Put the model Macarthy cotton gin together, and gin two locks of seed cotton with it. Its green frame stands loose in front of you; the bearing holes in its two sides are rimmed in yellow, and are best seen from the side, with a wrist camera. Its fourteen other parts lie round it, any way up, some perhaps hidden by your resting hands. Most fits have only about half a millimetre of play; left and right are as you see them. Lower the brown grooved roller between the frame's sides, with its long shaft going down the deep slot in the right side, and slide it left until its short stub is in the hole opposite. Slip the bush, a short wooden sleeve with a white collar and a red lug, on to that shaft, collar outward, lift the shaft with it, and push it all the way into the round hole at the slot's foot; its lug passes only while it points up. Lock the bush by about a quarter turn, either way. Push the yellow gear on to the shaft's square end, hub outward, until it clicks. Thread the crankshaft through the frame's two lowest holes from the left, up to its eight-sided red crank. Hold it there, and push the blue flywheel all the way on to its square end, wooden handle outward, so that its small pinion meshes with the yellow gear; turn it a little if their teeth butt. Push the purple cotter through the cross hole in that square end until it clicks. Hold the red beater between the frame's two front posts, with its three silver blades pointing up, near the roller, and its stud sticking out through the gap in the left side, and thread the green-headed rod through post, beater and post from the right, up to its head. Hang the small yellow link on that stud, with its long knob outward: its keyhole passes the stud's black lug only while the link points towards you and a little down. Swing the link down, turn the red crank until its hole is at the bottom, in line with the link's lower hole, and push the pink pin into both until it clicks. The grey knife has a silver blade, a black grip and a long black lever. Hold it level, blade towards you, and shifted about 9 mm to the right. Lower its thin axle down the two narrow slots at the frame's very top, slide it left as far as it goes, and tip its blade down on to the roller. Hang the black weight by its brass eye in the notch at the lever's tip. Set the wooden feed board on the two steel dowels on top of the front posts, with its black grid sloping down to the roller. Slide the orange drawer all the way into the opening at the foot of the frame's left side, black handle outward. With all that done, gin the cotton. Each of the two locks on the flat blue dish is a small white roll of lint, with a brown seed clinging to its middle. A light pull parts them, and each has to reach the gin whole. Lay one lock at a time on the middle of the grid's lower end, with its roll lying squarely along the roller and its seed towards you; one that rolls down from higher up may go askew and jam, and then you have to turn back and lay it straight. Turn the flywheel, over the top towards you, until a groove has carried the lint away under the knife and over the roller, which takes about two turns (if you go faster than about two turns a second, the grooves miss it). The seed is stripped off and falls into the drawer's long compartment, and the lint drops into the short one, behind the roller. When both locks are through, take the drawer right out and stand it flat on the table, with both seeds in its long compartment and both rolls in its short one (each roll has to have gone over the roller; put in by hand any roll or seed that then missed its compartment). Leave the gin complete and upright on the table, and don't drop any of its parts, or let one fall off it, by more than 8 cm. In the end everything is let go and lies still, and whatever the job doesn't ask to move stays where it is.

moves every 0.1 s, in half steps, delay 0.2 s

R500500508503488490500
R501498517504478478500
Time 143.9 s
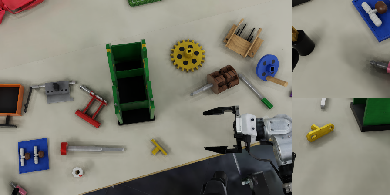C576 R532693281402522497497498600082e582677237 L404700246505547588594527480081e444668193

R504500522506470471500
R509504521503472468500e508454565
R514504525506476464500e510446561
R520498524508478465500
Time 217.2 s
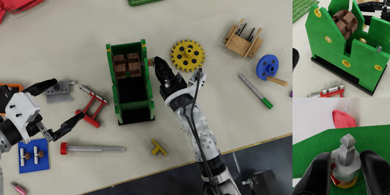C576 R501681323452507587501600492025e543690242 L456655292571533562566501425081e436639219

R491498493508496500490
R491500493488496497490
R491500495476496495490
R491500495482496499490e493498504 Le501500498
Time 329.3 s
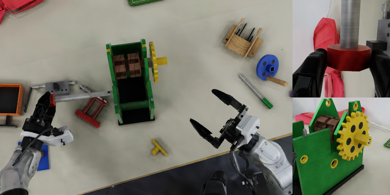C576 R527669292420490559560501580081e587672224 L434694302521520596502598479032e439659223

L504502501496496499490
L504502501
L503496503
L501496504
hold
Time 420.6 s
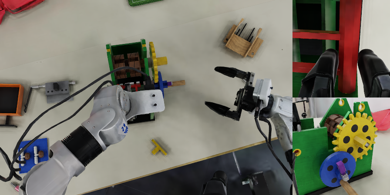C576 R532670303405490529529501596081e585670244 L488684291518598513514510402015e457630250

R550532500490516485469
R568540501487522480481
R570534501490524478500
R555524503492520483500
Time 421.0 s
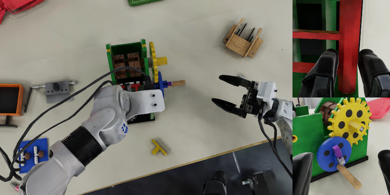C576 R539675303407500536536504593050e587668241 L488684291518598513514510402015e457630250

R557524504492520483500
R562528503491520481500
R557528504490518483500
R559530504491520481500
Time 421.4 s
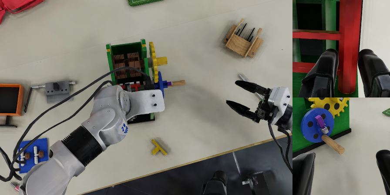C576 R550681302413513547548506588050e590664236 L488684291518598513514510402015e457630250

R567536505488522478500
R560534503489520480500
R561534505489520480500
R568538503487522480500
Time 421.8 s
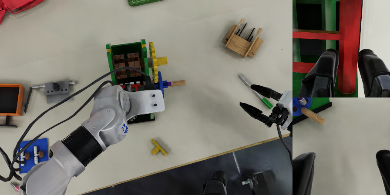C576 R560687303421525555558506581050e592661233 L488684291518598513514510402015e457630250

R560534501489520480500
R556530501490518483500
R549528502490516483500
R549528502490516483500
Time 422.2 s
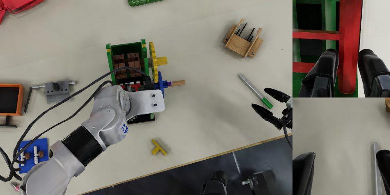C576 R569692303430536561567504574050e593660231 L488684291518598513514510402015e457630250

R544524500490514485500
R533516501493510490500
R527514499494508492500
R525514499496506493500
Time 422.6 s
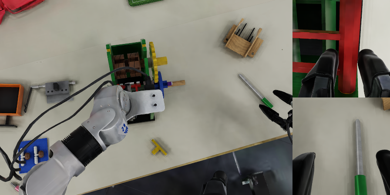C576 R575696303437544564572503569050e593659231 L488684291518598513514510402015e457630250

R523512498496506491500
R523512498494506492500
R521512498494506492500
R523512498494506492500
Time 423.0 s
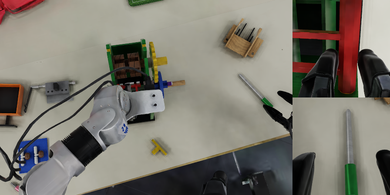C576 R578698303441547565575502566050e593658231 L488684291518598513514510402015e457630250

R520512497496506493500
R516510496497504495500
R511506497
R509504498
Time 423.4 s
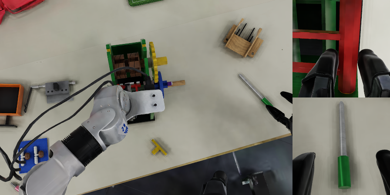C576 R580699303444550566577501564050e593658231 L488684291518598513514510402015e457630250

R507504498
R505504497
R505504497
R505504497
R504502499
hold
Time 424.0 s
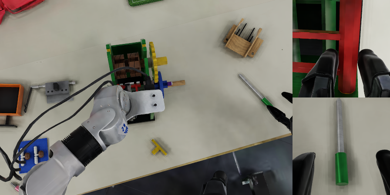C576 R581699303445550566577501564050e593658231 L488684291518598513514510402015e457630250

hold
hold
hold
R502518492499498498481
R506534487497496497481
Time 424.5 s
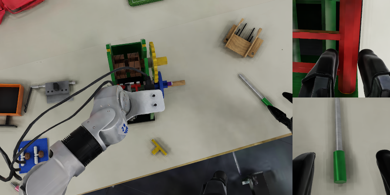C576 R582699303445551566577501563050e593659231 L488684291518598513514510402015e457630250

R506532487499496498489
R498526499
R491522508
R488520513
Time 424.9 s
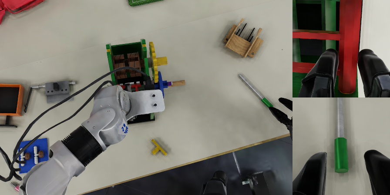C576 R582704301445552565576500565031e592661232 L488684291518598513514510402015e457630250

R491520510
R492516506
R492512506
R492512506
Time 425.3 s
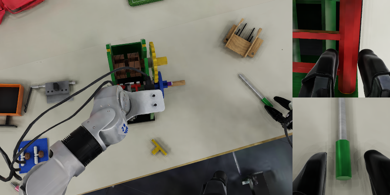C576 R580707303444552565576500565031e591663234 L488684291518598513514510402015e457630250

R493512509
R493512509
R495508505
R495504503
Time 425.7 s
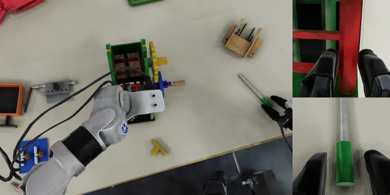C576 R579709305444552565576500565031e590665235 L488684291518598513514510402015e457630250

hold
hold
hold
hold
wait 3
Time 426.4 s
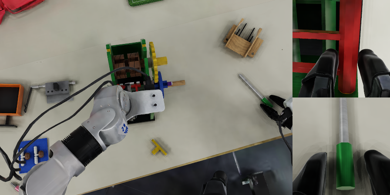C576 R579709305444552565576500565031e590665236 L488684291518598513514510402015e457630250

R500500500498500499468
R500500500498500499468
R500500500500500500482
R500500500500498500488
R500500500500500500488
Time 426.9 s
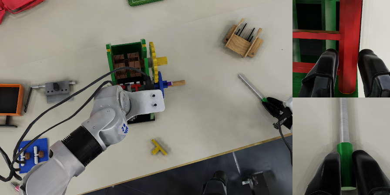C576 R578709305444552564576501565012e590665236 L488684291518598513514510402015e457630250

R502500501500500500488
R501490498
R501482498
R500456500
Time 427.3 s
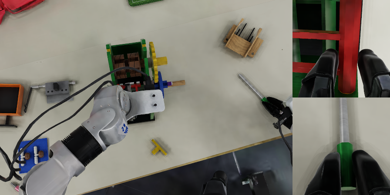C576 R579709305444553564576501565012e590665236 L488684291518598513514510402015e457630250

R498434506
R497444510
R493470509503502505490
R498486508
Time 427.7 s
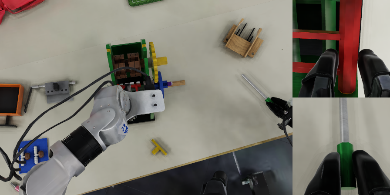C576 R579704304445555563575500566012e592660234 L488684291518598513514510402015e457630250

R500490506
R501492504
R501494504
R501494504
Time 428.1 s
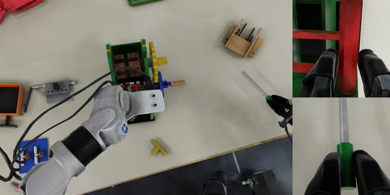C576 R579701304444553564576501566012e593659234 L488684291518598513514510402015e457630250

R501496502
hold
hold
hold
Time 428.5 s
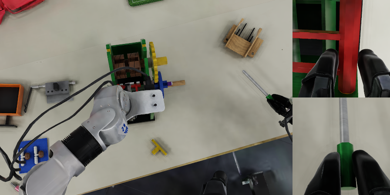C576 R579701305444553564576501565012e593659233 L488684291518598513514510402015e457630250

hold
R480494498511490491490
R460488495520480483490
R442482492530472475490
R440480491532470474490
R438474493536470477490
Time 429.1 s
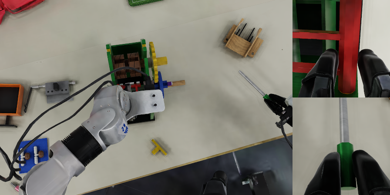C576 R574699304443552564570490570012e593658232 L488684291518598513514510402015e457630250

R440474493536470477490
R440474491535470479490
R441476489535470481490
R441480489534470483490
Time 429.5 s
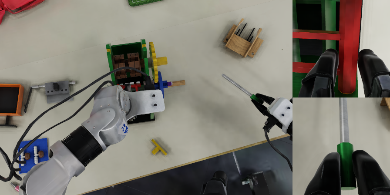C576 R564695303439547564554466577012e594658231 L488684291518598513514510402015e457630250

R441482489534470483490
R439484487534468485490
R440484485533466487490
R440486485532464488490
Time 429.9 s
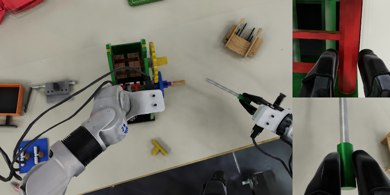C576 R556691303434542562538447576012e593658231 L488684291518598513514510402015e457630250

R440488483530464490490
R440490483529464492490
R442490483529464492490
R444488484529464494490
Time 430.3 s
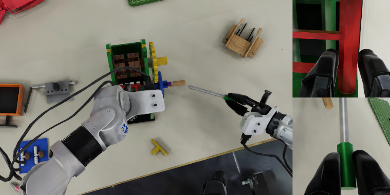C576 R546687301424535555519431570012e592661234 L488684291518598513514510402015e457630250

R449492483525466493490
R463498485516474494490
R467500484512478495490
R470500487511480497490
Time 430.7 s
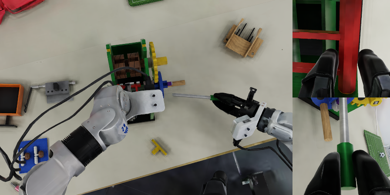C576 R537684300416529545503419559012e590663238 L488684291518598513514510402015e457630250

R472498488511480497490
R476500489509484498490
R481502488507488498490
R482502491504492499490
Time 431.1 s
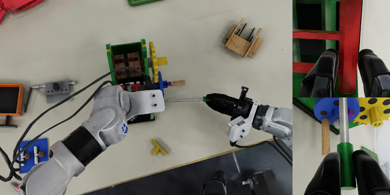C576 R532683299411528537494415552012e589665242 L488684291518598513514510402015e457630250

R481502493
R479500492
R479502492
R483500493
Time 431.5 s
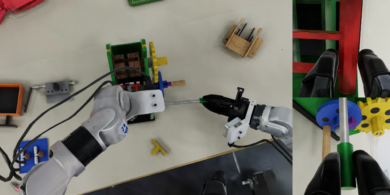C576 R530683298411528535492414550012e588665242 L488684291518598513514510402015e457630250

R489500495
R493500496
R493500496
R493500496
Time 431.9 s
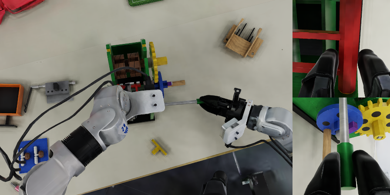C576 R529683298411529535492414550012e588666242 L488684291518598513514510402015e457630250

R493500496
R494500498
hold
hold
hold
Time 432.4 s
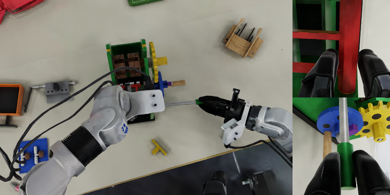C576 R528683298410528534492414550012e588666242 L488684291518598513514510402015e457630250

hold
R496500499499498502490
R492500500499494504490
R492500500
hold
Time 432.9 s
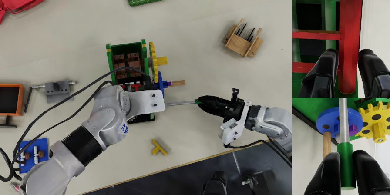C576 R527683298410527533493413549013e588666243 L488684291518598513514510402015e457630250

hold
hold
hold
hold
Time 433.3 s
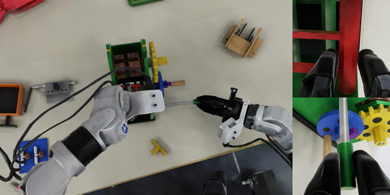C576 R527684298409527532492414550013e587667244 L488684291518598513514510402015e457630250

hold
hold
hold
R498498499
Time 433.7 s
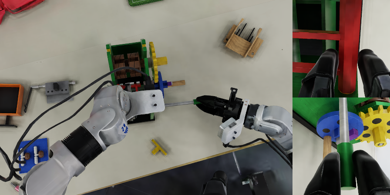C576 R527683298409526532492414550013e587667244 L488684291518598513514510402015e457630250

R494498498
R492498498
R492500498
R492500500
R492500500
R492502500
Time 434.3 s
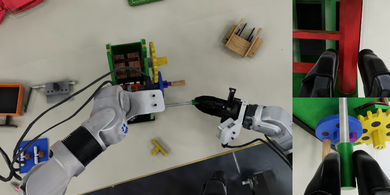C576 R525683297409526531493414550013e587667244 L488684291518598513514510402015e457630250

R492500500
R494500500
hold
hold
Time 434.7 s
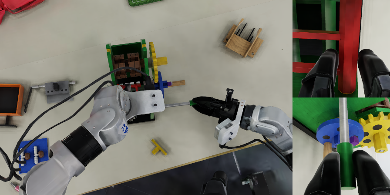C576 R524683297409527531492414551013e587667244 L488684291518598513514510402015e457630250

hold
hold
R498500501
R494500500
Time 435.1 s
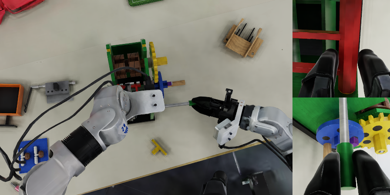C576 R524683297409527531492414550013e587667244 L488684291518598513514510402015e457630250

R492500500
R492500500
R492500500
R492500500
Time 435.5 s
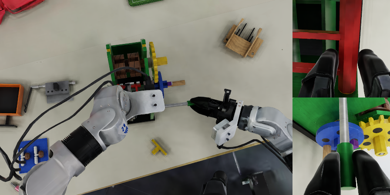C576 R523683297409527531492414550013e586668244 L488684291518598513514510402015e457630250

R491500502502500501490
R491500502
R494500500
hold
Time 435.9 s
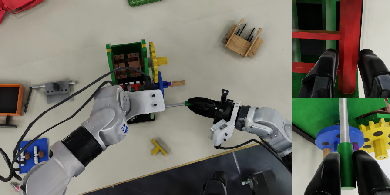C576 R521683297409526531492413549013e586668244 L488684291518598513514511402015e457630250

hold
hold
hold
R490500499
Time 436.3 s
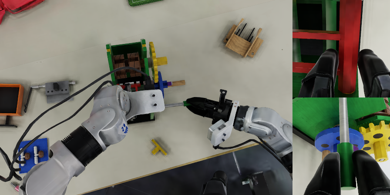C576 R521683296409526531492413549013e586669244 L488684291518598513514511402015e457630250

R478500498
R470500498
R468500497500498500490
R468500495
R468500495
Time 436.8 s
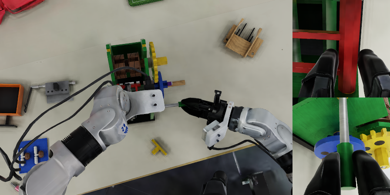C576 R516683296409526531492413549012e585670245 L488684291518597513514511402015e457630250

R466500494
R464500494
R468500495
R472500496
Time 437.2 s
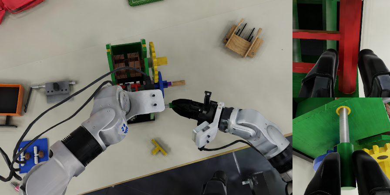C576 R511683295408526531492414550012e583672246 L488684291518597513514511402015e457630250

R478500496
R486500498
R490498499
R490498497
